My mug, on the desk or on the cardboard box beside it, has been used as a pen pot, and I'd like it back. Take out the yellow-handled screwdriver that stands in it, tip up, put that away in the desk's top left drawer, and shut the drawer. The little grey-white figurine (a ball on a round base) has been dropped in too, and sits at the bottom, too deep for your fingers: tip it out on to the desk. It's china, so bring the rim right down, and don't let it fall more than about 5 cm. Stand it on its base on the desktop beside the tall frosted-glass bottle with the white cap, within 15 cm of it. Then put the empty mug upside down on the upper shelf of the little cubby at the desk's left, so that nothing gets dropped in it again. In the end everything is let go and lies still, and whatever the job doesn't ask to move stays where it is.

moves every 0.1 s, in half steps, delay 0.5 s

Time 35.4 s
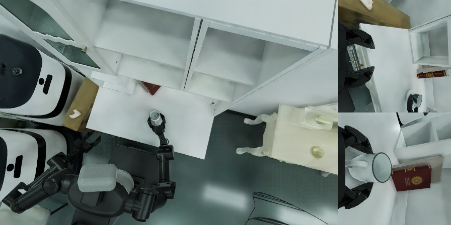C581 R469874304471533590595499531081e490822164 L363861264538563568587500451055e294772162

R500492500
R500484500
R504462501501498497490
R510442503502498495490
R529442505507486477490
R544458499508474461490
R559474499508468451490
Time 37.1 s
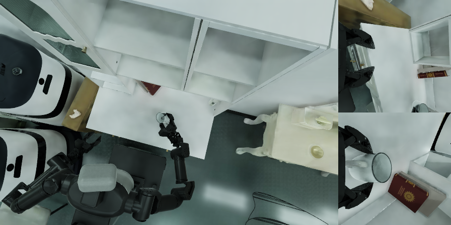C581 R489867298461554575552445566081e518807167 L363861263538563567587500451055e294772162

R517486507502492487490
R507484508502496495490
R503482509
R503486509
R503486508
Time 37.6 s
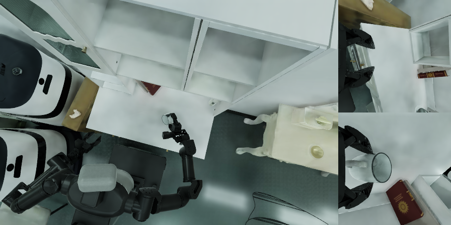C581 R501866297465565568512431572081e526798171 L363861263538563567587500451055e294772162

R503486508
R501486508
R501488508
R500490506
R501494504
hold
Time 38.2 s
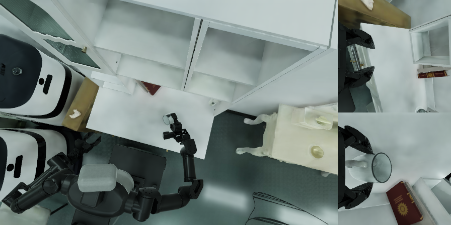C581 R502866296466566567508431572081e527797171 L363861263538563567587500451055e294772162

hold
R500500500501498497490
R500502500502496495490
R499510498505492490490
R499514498505486485490
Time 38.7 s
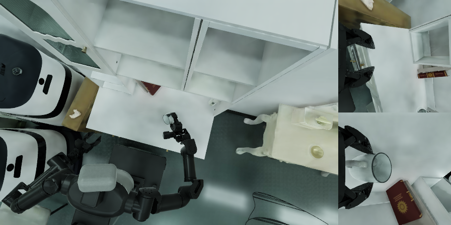C581 R502865297465565567508430571081e527797172 L363861263538563567587500451055e294772162

R501520496507482478490
R501520497510478473490
R498524494509476471490
R499524498511476471490
R501522496514478472490
R500522494514480474490
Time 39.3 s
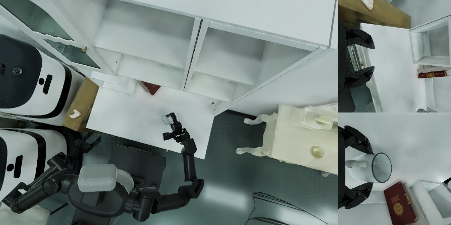C581 R502866297466565568496427568081e528796172 L363861263538564567587500451055e294772162

R497522491517480477490
R492518490520482478490
R493514486516486480490
R488510485515486482490
R490504491515488482490
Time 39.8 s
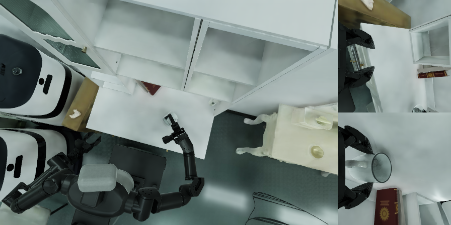C581 R502871297469566568464425555081e529795174 L363861263538564567587500451055e294772162

R492504490513492483490
R490502491509494484490
R490502491508496487490
R493500492508498487490
R494502489506500487490
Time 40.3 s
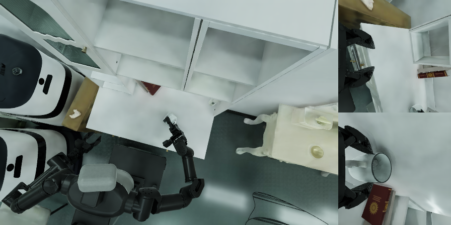C581 R501872296470559575443426536081e529794171 L363861263538564567587500451055e294772162

R494502489504500488490
R495502491506500487490
R497502492506500487490
R495504491504500488490
R495502491506500487490
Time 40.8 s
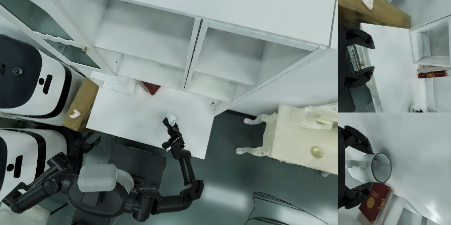C581 R500871295475556579432432527081e530794168 L363861263538564567587500451055e294772162

R495500491507500489490
R495502491504500492490
R497502492502500493490
R501502496
R501504496
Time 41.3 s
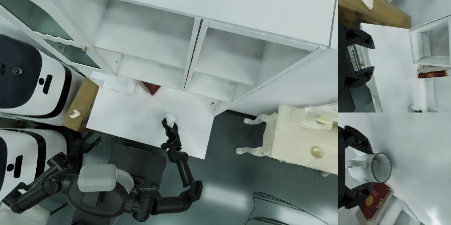C581 R499870294482554582424439523081e529795165 L363861263538564567587500451055e294772162

R501504497
R501504497
hold
hold
hold
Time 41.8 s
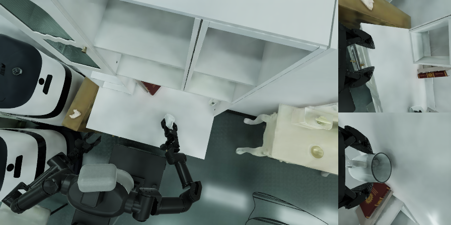C581 R498869294484552584421442521081e529795164 L363861263538564567587500451055e294772162

hold
R499500498501502497490
R499500498502502493490
R494498496501502491490
R497496497502506489490
R497496497502506489490
R494498496500504489490
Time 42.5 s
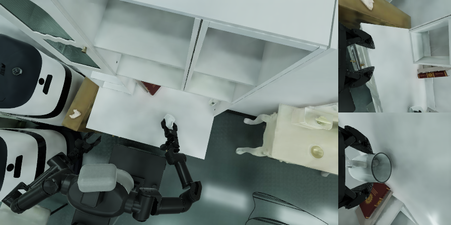C581 R499870293485552584421443521081e529795164 L363861263538564567587500451055e294772162

R497496497502506487490
R497494499502506487490
R492498496502504489490
R497496497502506489490
R497498497501504491490
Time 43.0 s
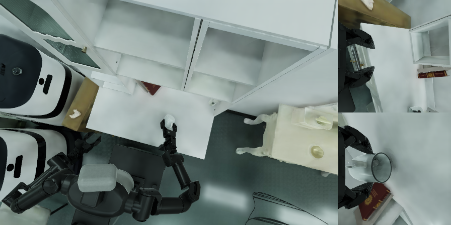C581 R499870292493552585417450524081e528797163 L363861263538564567587500451055e294772162

R495496498502502493490
hold
R496498501
hold
hold
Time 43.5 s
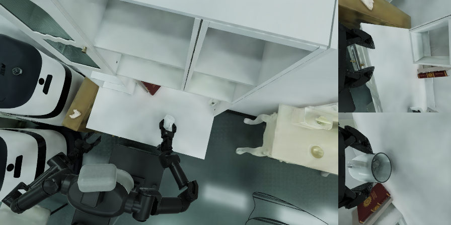C581 R499869291504552586413460528081e526799163 L363861263538564567587500451055e294772162

hold
hold
hold
hold
R500498500501502497490
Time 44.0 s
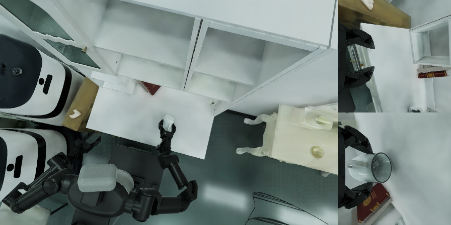C581 R498869291505551586412462528081e525799163 L363861263538564567587500451055e294772162

R499498498502502495490
R496498495504502492490
R497500492505504490490
R495502491505506490490
R495504491503506490490
R495504491503504490490
R497502492505504490490
R499502492504506488490
R497504491504506488490
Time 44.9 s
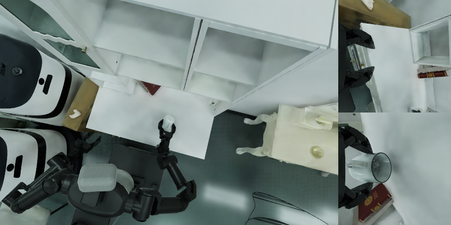C581 R499867291511547588410467529081e524801162 L363861263538564567587500451055e294772162

R497504492504504492490
R497506492502502495490
R501504496
R501504496
R501502497
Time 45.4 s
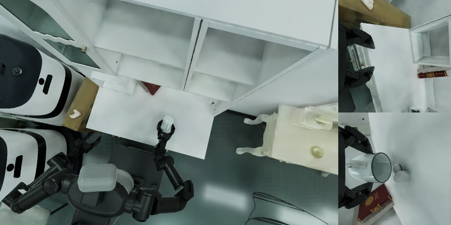C581 R498867290520541589409474532081e520804162 L363861263538564567587500451055e294772162

hold
hold
hold
hold
R500494500499502504490
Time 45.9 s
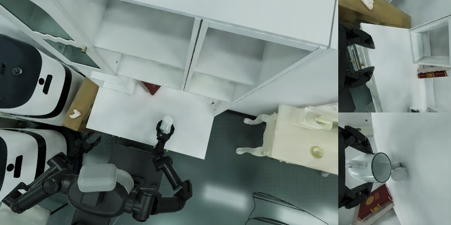C581 R498867289522539589409477533081e519806161 L363861263538564567587500451055e294772162

R500486500501504508490
R502466506503506516490
R503450508504510524490
R492448513508516540490
R477456519510520554490
R455482522512524566490
R444498528514528571490
R439510526514528576490
R443510524513528574490
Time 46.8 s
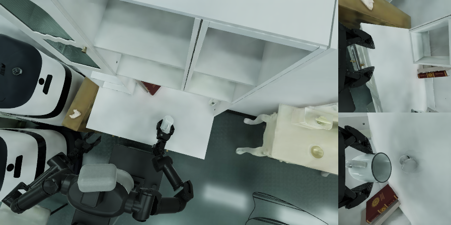C581 R498861290522541588416462539081e519805160 L363861263538564567587500451055e294772162

R445508525511528574490
R443508526512528576490
R446506527513530574490
R445508525513530574490
R443508526513528574490
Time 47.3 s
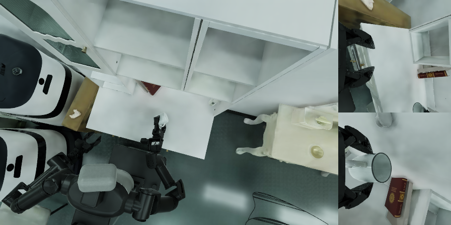C581 R486859295516543589464419546081e505815160 L363861263538564567587500451055e294772162

R445508525513530574490
R444508528512530576490e433506515
R442508527512528576490e445502517
R447504529512528572490
R443500531515530573490
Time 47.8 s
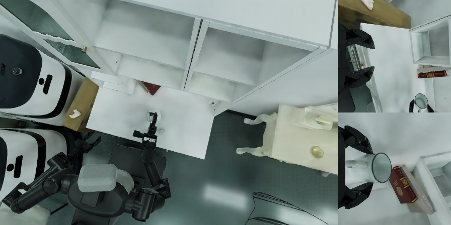C581 R471862302510542590536414536081e483823161 L363861263538564567587500451055e294772162

R445508525513528574490e501500527
R444506528512526572490
R462510524509516545490
R477520514505508521490e510500524
R494528506503504508490e522500522
